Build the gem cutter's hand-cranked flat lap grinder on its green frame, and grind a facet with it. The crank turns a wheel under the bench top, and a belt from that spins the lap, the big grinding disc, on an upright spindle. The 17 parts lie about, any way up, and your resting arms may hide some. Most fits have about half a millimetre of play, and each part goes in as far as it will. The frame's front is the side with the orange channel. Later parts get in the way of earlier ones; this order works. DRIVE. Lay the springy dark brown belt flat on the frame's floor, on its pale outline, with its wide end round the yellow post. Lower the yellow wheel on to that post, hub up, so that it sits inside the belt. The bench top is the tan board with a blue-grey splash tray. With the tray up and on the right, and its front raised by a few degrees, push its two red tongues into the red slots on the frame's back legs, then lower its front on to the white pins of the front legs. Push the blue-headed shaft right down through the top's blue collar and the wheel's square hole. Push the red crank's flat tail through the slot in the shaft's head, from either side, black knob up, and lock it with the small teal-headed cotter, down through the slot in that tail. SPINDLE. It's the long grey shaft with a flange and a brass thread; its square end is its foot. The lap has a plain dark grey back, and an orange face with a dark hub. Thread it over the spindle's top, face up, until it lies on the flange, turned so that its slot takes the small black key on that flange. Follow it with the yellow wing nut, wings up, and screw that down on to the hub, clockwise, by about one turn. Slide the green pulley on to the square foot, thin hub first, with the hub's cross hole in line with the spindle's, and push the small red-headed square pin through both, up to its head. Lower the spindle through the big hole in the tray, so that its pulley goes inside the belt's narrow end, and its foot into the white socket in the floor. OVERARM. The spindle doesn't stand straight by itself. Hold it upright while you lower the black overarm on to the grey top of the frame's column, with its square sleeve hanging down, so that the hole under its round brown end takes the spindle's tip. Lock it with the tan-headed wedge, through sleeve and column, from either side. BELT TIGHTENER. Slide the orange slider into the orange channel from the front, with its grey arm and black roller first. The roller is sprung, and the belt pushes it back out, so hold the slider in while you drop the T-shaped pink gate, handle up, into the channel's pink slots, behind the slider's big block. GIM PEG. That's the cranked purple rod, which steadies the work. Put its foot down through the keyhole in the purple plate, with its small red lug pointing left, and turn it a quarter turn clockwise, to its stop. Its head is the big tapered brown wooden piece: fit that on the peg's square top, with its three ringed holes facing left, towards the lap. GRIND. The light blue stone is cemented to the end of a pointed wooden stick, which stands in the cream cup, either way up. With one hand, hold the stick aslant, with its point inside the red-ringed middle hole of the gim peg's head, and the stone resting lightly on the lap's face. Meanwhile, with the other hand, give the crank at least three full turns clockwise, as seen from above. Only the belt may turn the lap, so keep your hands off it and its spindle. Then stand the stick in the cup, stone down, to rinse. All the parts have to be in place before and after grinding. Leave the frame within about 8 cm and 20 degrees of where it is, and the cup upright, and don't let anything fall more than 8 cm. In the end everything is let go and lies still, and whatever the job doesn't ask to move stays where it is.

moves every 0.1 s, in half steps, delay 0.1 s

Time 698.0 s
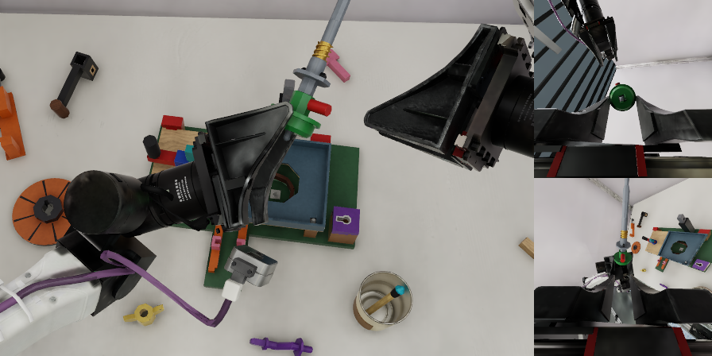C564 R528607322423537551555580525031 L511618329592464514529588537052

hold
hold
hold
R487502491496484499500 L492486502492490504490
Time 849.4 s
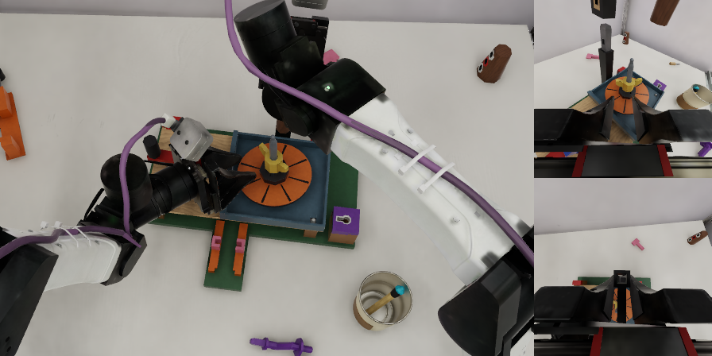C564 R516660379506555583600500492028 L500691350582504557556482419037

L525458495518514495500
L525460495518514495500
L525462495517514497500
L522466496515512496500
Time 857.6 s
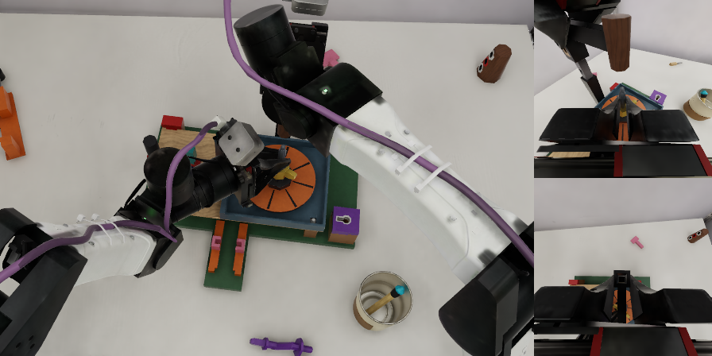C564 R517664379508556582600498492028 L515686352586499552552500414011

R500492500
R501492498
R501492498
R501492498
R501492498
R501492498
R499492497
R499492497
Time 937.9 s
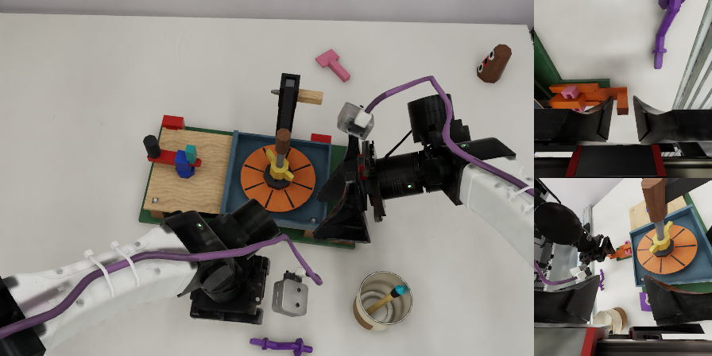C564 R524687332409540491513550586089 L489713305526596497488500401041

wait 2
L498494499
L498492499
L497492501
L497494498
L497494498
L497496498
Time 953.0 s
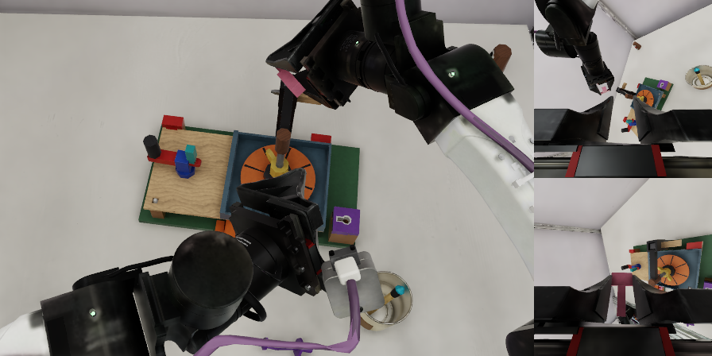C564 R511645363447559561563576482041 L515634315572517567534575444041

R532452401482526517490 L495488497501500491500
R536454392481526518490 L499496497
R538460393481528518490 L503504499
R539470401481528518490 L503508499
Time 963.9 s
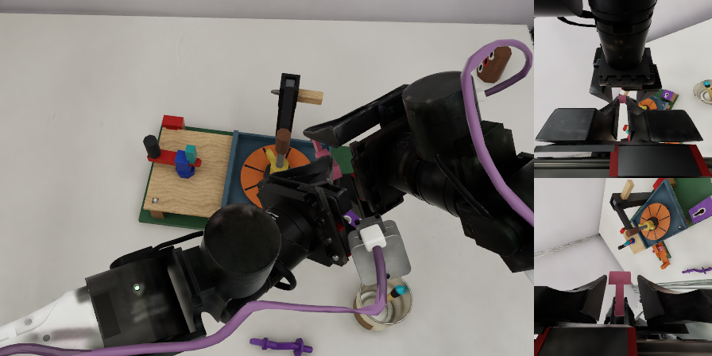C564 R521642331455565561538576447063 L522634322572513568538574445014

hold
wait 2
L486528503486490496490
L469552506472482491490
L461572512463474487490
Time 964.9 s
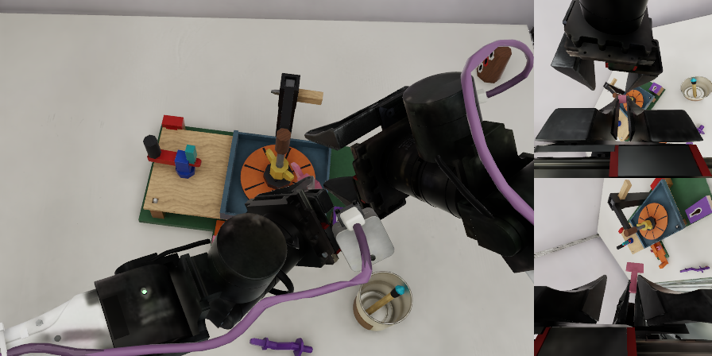C564 R521642330455566560539575447063 L517650322563525574552557436014

R526450457 L447574522460454478490
R518450440502494497500 L451566520466456479490
R507452428503486492500 L455560518470458480490
R497462426503482488500 L458560516474462485490
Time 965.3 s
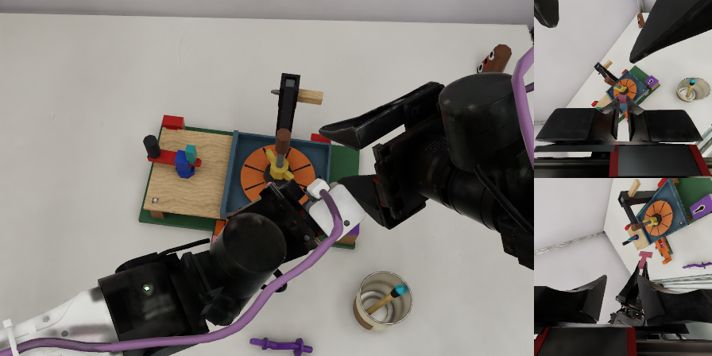C564 R523632325452561563537579451063 L513658323553531579568541439014

R491474424507476483500 L458562516474462485490
R487484422510472478500 L457562517474462485490
R489492430510474478500 L458560516477464487490
R486494428514470476500 L456566516477462487490
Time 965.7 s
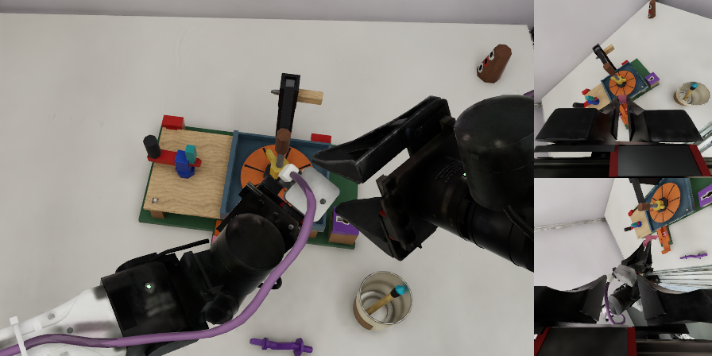C564 R519623311444559558546580462063 L508666324542537583581525447014

R488500427517470475500 L452568514477458487490
R491506441514474476500 L457556514482464491490
R491512438518474473500 L452560514483460489490
R489516437522472474500 L450562514483456486490
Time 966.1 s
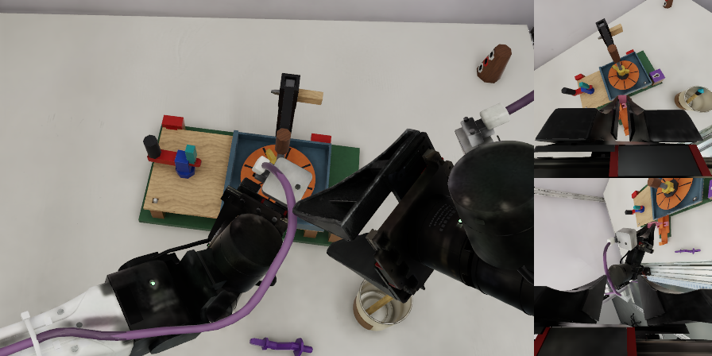C564 R516621300439559553555580475063 L505673325534541585589516457014

R490520450519478474500 L455552513485462490490
R486532450521476476500 L452556514485460490490
R482546455523480472500 L449558512488458489490
R482550462522482474500 L451554508489462491490
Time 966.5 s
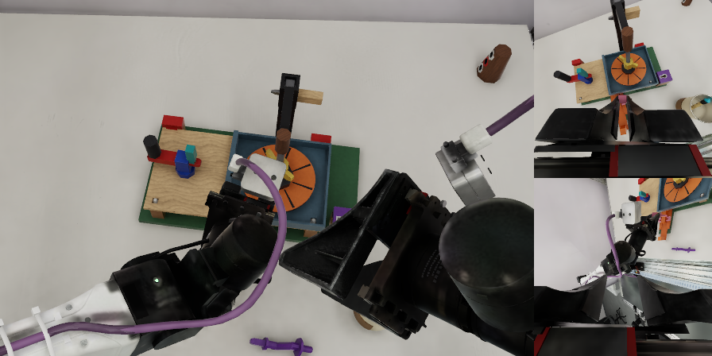C564 R513622290435559548563577491063 L501679326524545586596505471014

R469562460524484475460 L457562507492468494490
R460570473524490478460 L466562508494476498490
R451576472528492480460 L470566509497480501490
R457558481522494486473 L478548512500484500490
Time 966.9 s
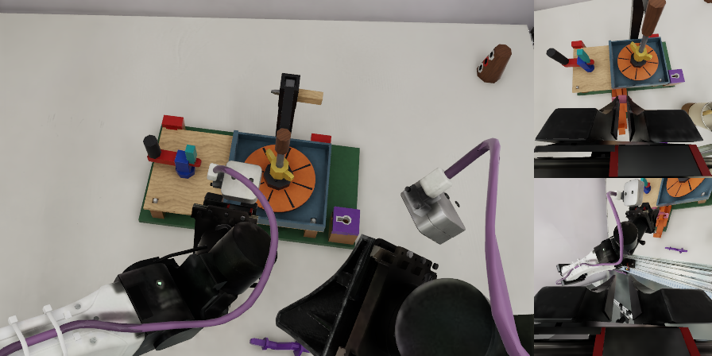C564 R510630281435561546571571505024 L497688325515549586598500483014

R456558490521500490478 L486524514503488499490
R453562495522504493491 L492500516507490497490
R446582488523504491500 L492492516506490499490
R455568489519504493500 L489496512504492501490
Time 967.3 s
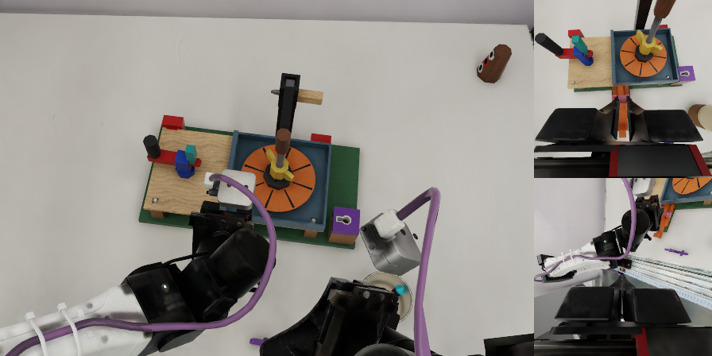C564 R504639276436561548574566515000 L496693326513550586599499486014

R455568496518508498500 L488498511503492502490
R451572501517512499500 L489498509503494502490
R447592496518514498500 L493500507502496504490
R456578497514512497500 L495500504
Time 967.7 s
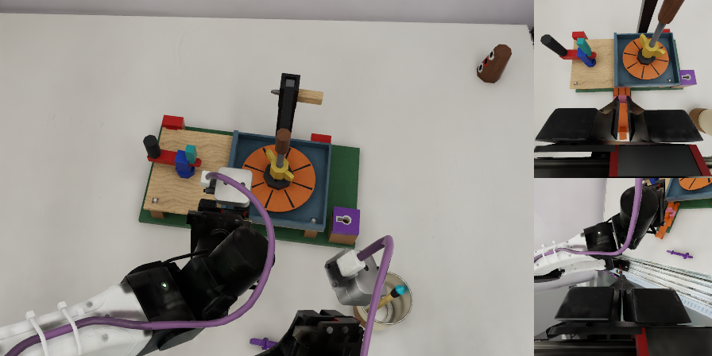C564 R498649274437558552574564519000 L495693327510549587599500489014

R457578503513514502500
R460582507514516504500
R460596507514518504500
R466582504513516502500
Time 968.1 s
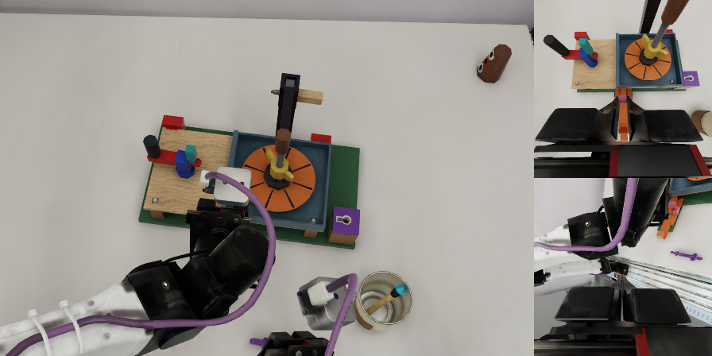C564 R494658273438555556574564518000 L494693327509549587599500489014

R470582509511518505500
R473584516512520508500
R476600518513522509500
R480588516511518505500
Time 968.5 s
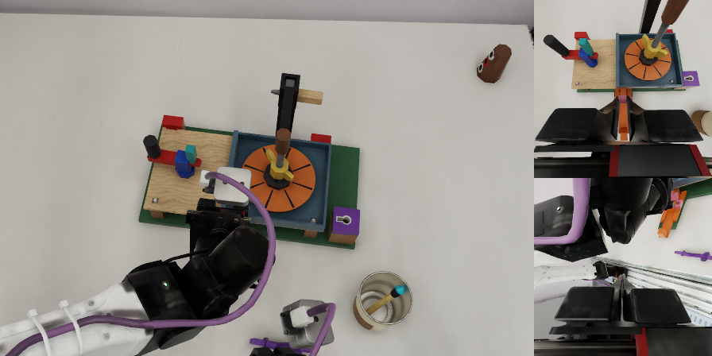C564 R489670273441552562573566515000 L494693327509549587599500489014

R485586519510520507500
R491582528508522513500
R496596535510526514500
R499588533509522508500
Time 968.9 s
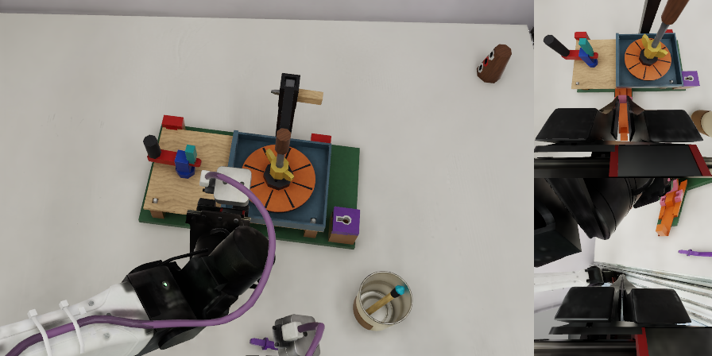C564 R486680275442548566571569512000 L494693327509549587599500489014

R501582539509524511500
R506576549509526516500
R513588559508530517500
R516580552508526510500
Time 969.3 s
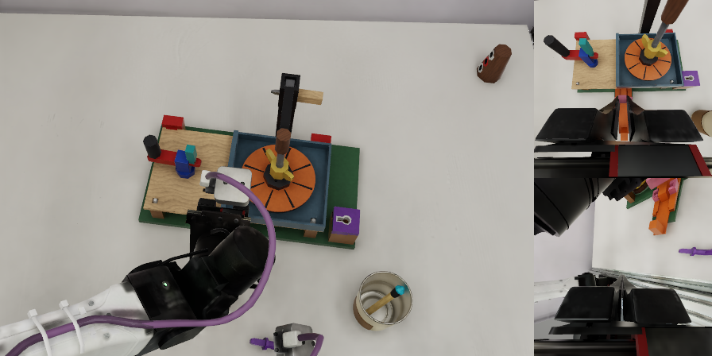C564 R485691278445544571568573507000 L494693327509549587599501489014

R518572555506526513500
R521562562505526518500
R528568569506528516500
R530566563507524512500
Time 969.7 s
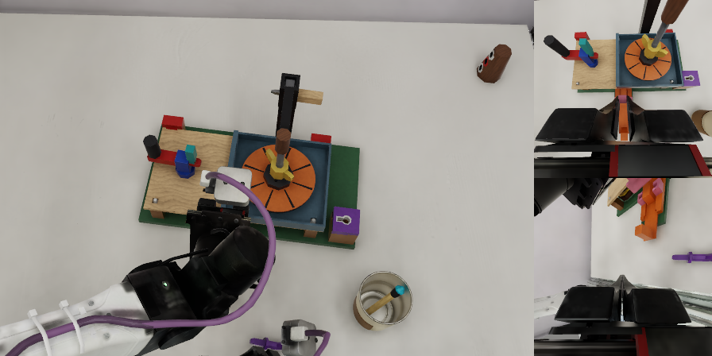C564 R487703287450540577563578500000 L494693327509549587599501489014

R523548556506518509500
R520530549506514509500
R518522548507512504500
R519528539506508499500
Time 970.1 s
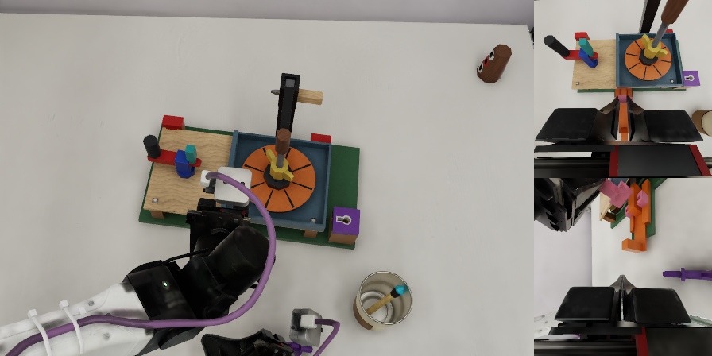C564 R487706294453535581555583495000 L494693327509549587599501489014

R521534531504504493500
R522538524502502489500
R522538522501500488500
R521540519501500488500
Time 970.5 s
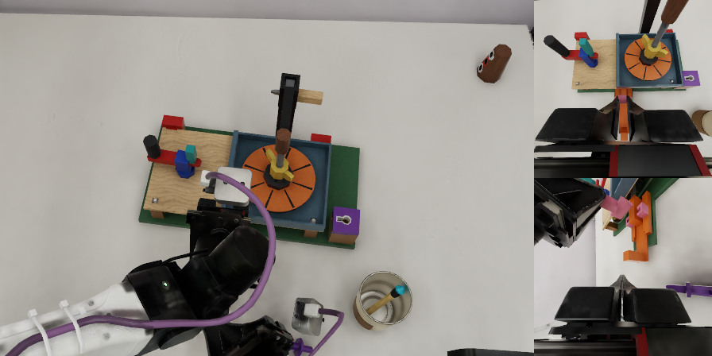C564 R487706299455533583552585495000 L494693327509549587599501489014

R522542517502500487500
R523544513500500486500
R523542508500500486500
R524538504500500486500
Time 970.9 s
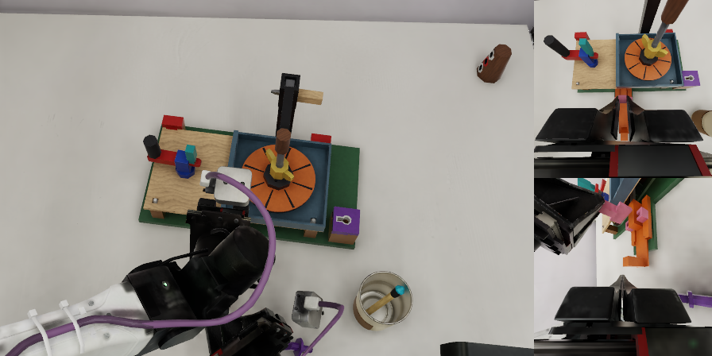C564 R487706301455532583552585495000 L494693327509549587599501489014

R523538501500500486500
R523540501501498484500
R523540501501498484500
R522536500500500486500
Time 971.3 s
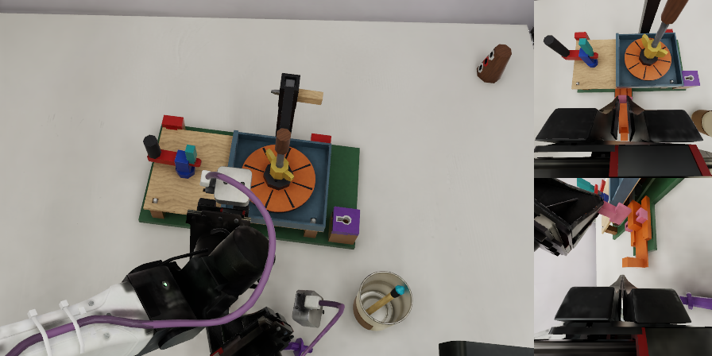C564 R488709301455533583554584495000 L494693327509549587599501489014

R512520501501500491500
R503504499
hold
hold
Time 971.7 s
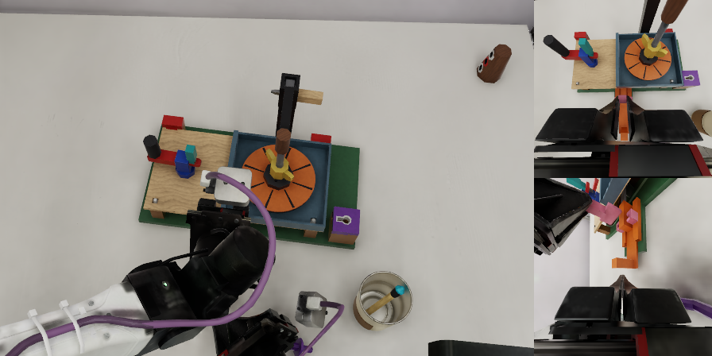C564 R490711301456535583557582495000 L494693327509549587599501489014

R504500508
R506500516
R507498522500504500500
R503496524
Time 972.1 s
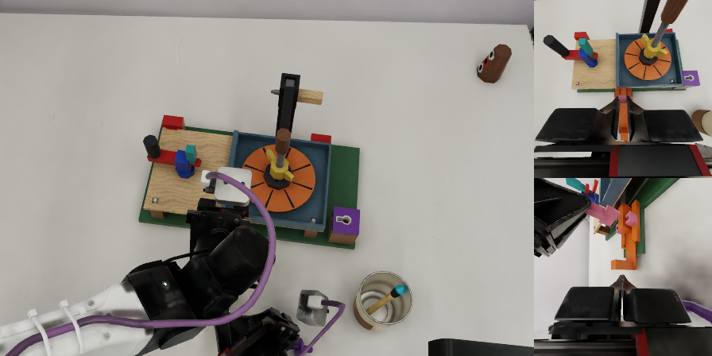C564 R491711303457535583557582495000 L494693327509549587599501489014

R500496522501502503500
R500494522
R500494522501502503500
R503494521
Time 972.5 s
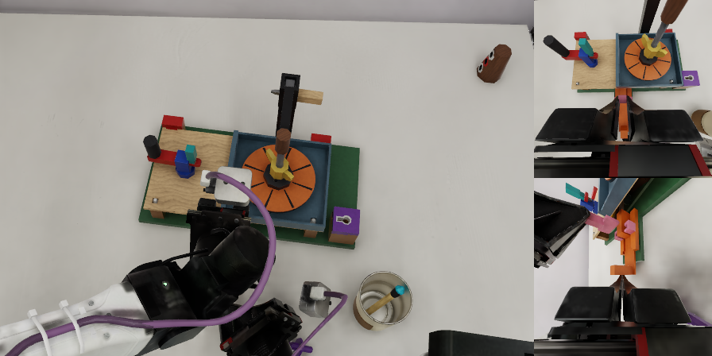C564 R492711306459535584557582494000 L495693327509549587599501489014

R501494517
R501494520502504501500
R505494525503506502500
R507492526503506502500
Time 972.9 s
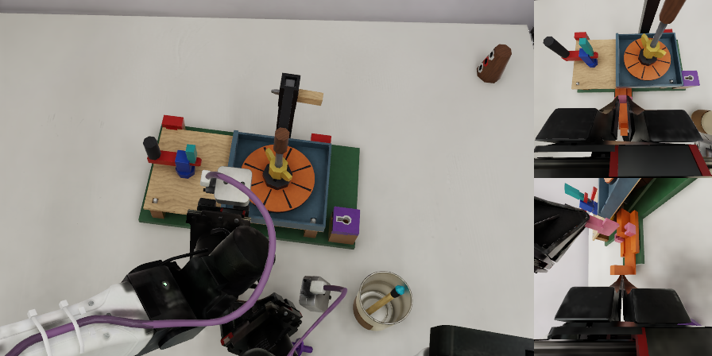C564 R491711307458535583558581495000 L495693327509549587599501489014

R508492524503508502500
R507490522503508502500
R508490520503508502500
R508490520503508502500
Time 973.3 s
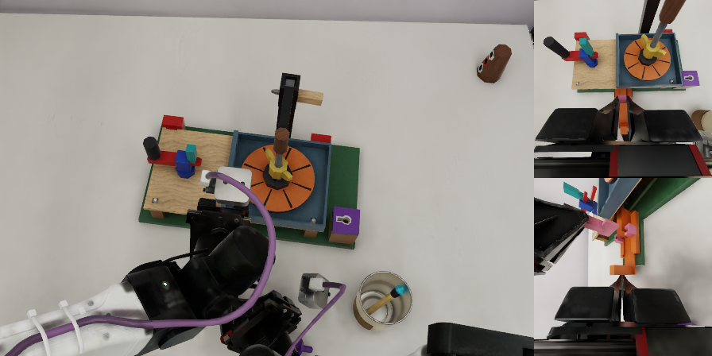C564 R491712308457536583558581495000 L495693327509549587599501489014

R508490520503508502500
R508490517503508502500
R506492513503508502500
R505492511503506502500
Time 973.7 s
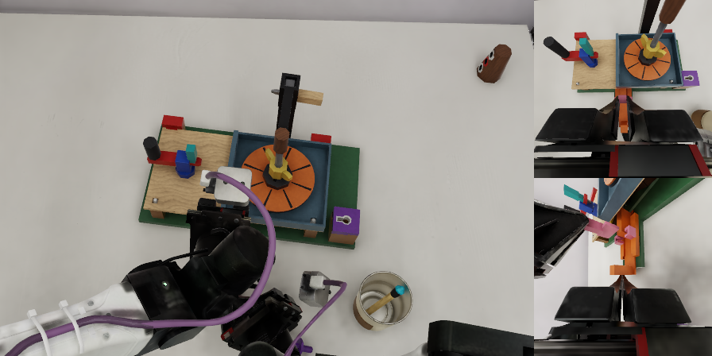C564 R491712309458535583558581495000 L494693327509549587599501489014

R505492511503506502500
R505492511503506502500
R505492511503506502500 L500506500498498499490
R505492511503506502500 L500512500
R503492509503506502500 L500516500
R503492509503506502500 L500516500
R503492509503506502500 L500516500
R504492508503506502500 L500516500
R504492508503506502500 L500516500
R504492508503506502500 L501514498
R504492508503506502500 L501514498
R504494508502506501500 L501516498
R503494507 L498516499
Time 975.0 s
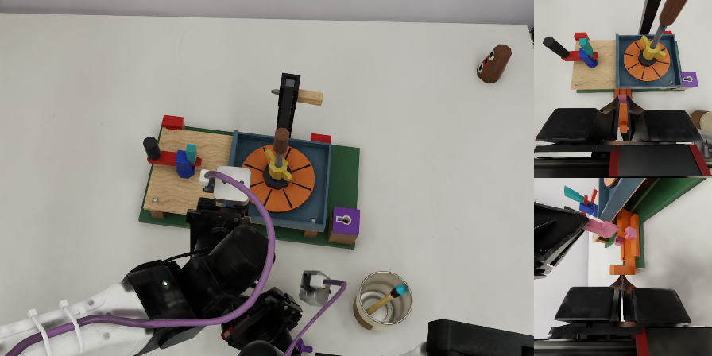C564 R491712309458535584558582495000 L495693327509549587599499490014

R503494507 L497512498
R503494507 L497506498
R503494507
R503494507
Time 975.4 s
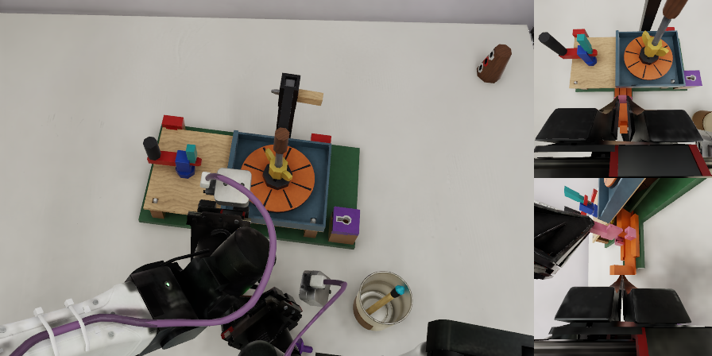C564 R491711309458535584558582495000 L495695327509549587599500490014

R503494507
R504494508 L500504500
R503494507 L500508500
R503494507 L501510498497500501490
R503494507 L503514499
R503494507 L503510499
R503494507 L502508501
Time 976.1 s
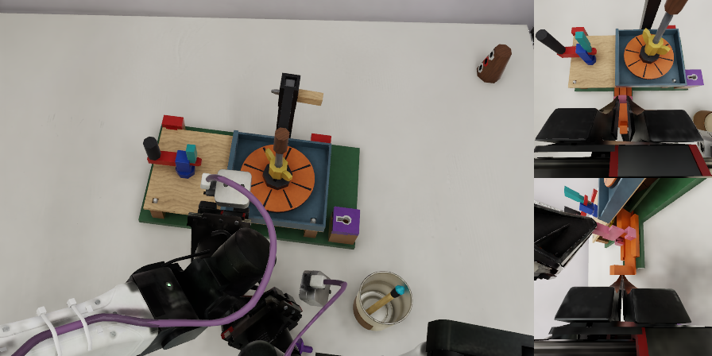C564 R491711309458535584558582495000 L495696327509550586599500490014

R503494507 L502502501
R503494507
R503494507
R503494507
R503494507
R503494507
R503494507
R503494507
R503494507
R503494507 L500504500
R503494507 L500510500
R503494507 L500516500
R503494507 L498522499
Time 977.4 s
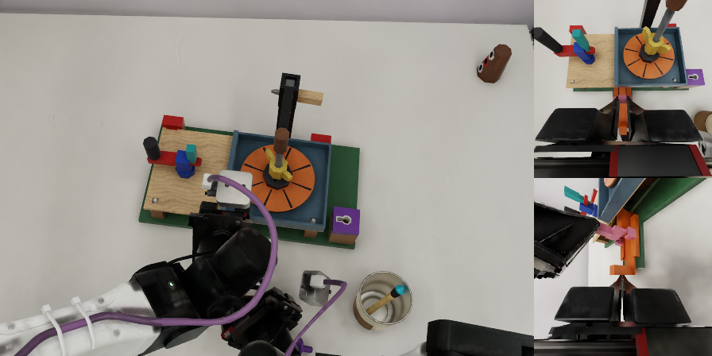C564 R491711309458535584558582495000 L495697327509550586599500490014

R503494507 L497524498
R503494507 L495528497
R503494507 L500500500500500500490
R503494507
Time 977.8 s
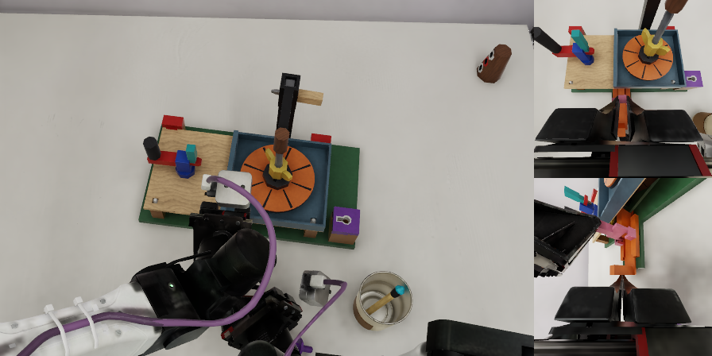C564 R491711309458535584558582495000 L496697328510549587599498490014

R503494507
R503494507
R503494507 L500498500
R503494507 L500496500
R503494507 L500496500
R503494507 L500496500
R503494507 L500496500
R503494507 L500496500
R503494507 L500496500
R503494507 L500496500
R503494507 L500496500
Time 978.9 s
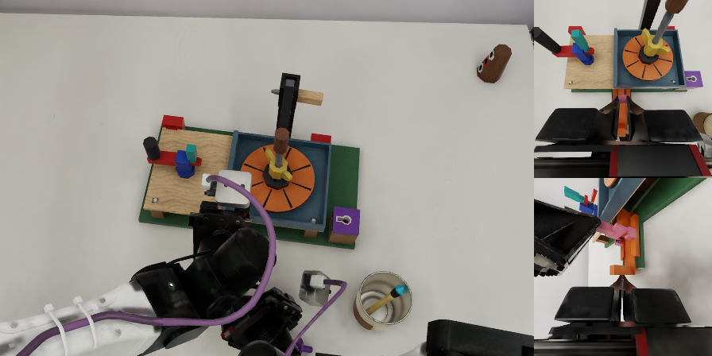C564 R491711309458535584558582495000 L496697328510549587599498490014

R503494507 L500496500
R503494507 L500496500
R503494507 L500496500
R503494507
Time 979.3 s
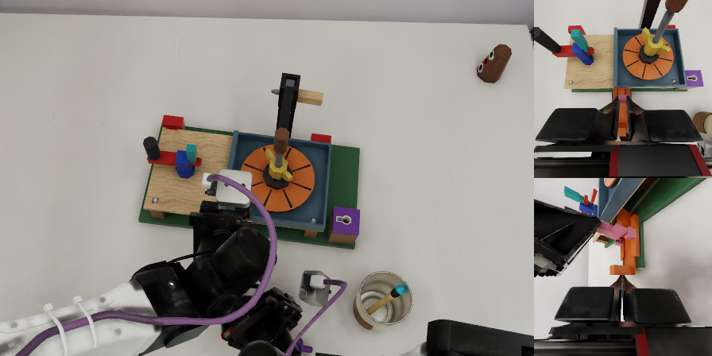C564 R491711309458535584558582495000 L495697328510550586599499490014

R503494507 L500496500
R503494507 L500496500
R503494507 L500496500
R503494507 L500496500
R503494507
R503494507
R503494507
R503494507
R503494507
R503494507
R503494507
R503494507
R503494507
R503494507 L500490500
R503494507 L500484500
R503494507 L500474500
R503494507 L499468502
R503494507 L499474502
R503494507 L497484501
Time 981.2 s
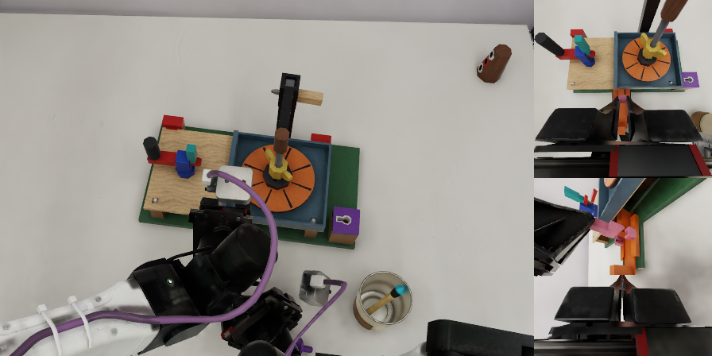C564 R491711309458535584558582495000 L496693328510549587599498490014

R503494507 L496496499
R503494507 L497500498
R503494507
R503494507
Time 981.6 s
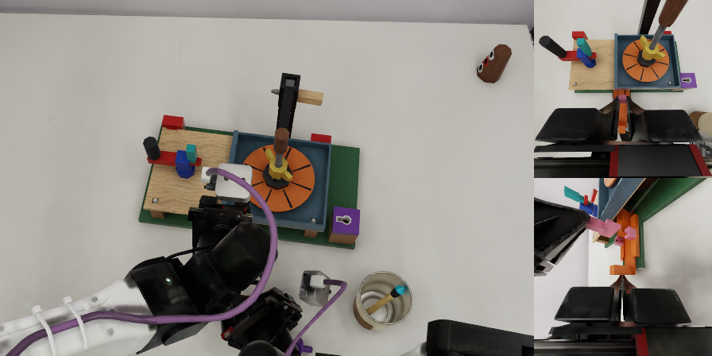C564 R491711309458535584558582495000 L496693328510550586599498490014

R503494507 L497496501
R503494507 L499496502
R503494507 L499496502
R503494507 L501496503
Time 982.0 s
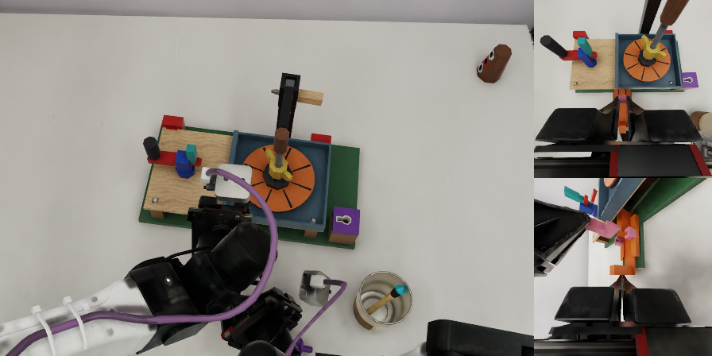C564 R491711309458535584558582495000 L495693328509549586600499490014

R503494507
R503494507
R503494507
R503494507
R503494507
R503494507 L499506497499502502490
R503494507 L500510493
R503494507 L498516492
R503494507 L498516492501502503490
R503494507 L497516493
R503494507 L497516493
R503494507 L497518493
R503494507 L497518493
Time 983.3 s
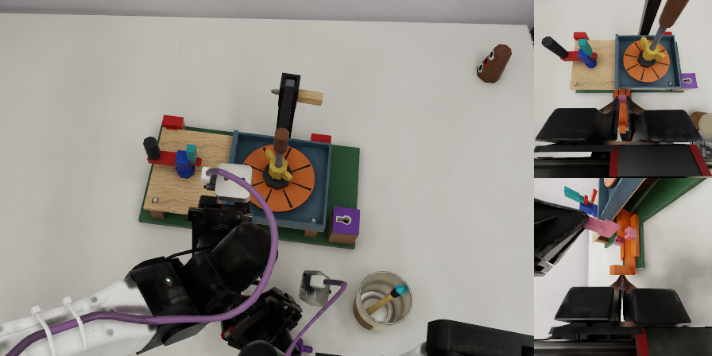C564 R491711309458535584558582495000 L495693328509549587600499490014

R503494507 L496518492
R503494507 L496516492
R503494507 L498510496
R503494507
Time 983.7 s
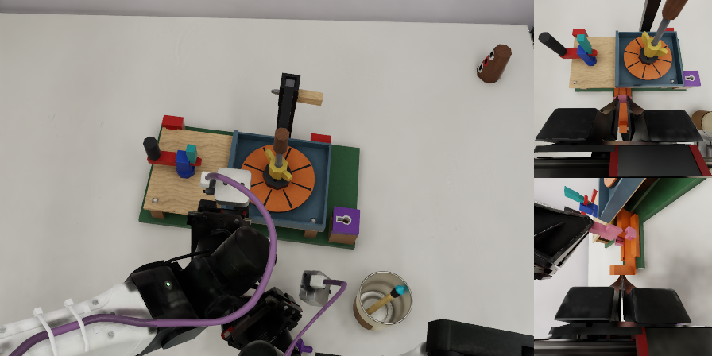C564 R491711309458535584558582495000 L495695327509549586599500490014

R503494507
R503494507
R503494507
R503494507
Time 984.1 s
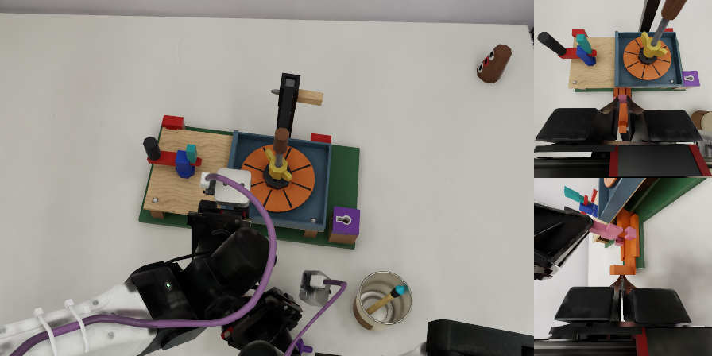C564 R491711309458535584558582495000 L495695327509549587599499490014

R503494507
R503494507
R503494507
R503494507
R503494507
R503494507
R503494507
R503494507
R503494507 L498506499
R503494507 L500510500
R503494507 L499514502498500503490
R503494507 L498516503
R503494507 L499514504
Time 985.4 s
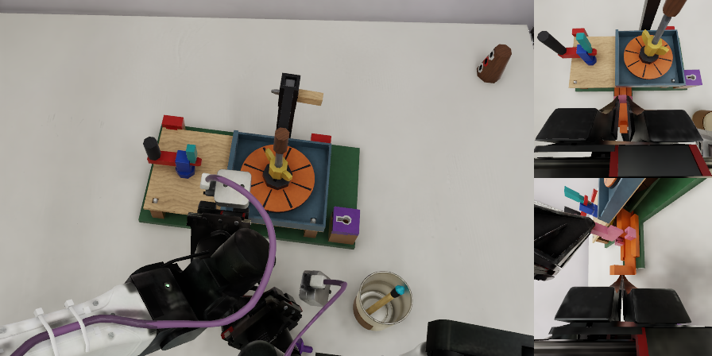C564 R492711309458535584558582495000 L495695327509549586599500489014

R503494507 L499514504
R503494507 L501514503
R503494507 L501512503
R503494507 L501512503
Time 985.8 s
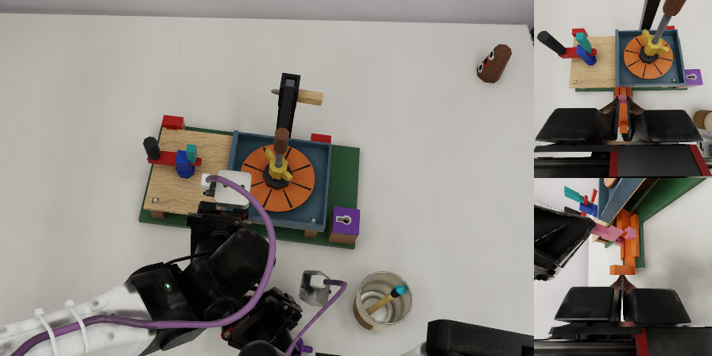C564 R492711309458535584558582495000 L495695327509549587599500489014

R503494507 L501512503
R503494507 L502508501
R503494507 L502504501
R503494507
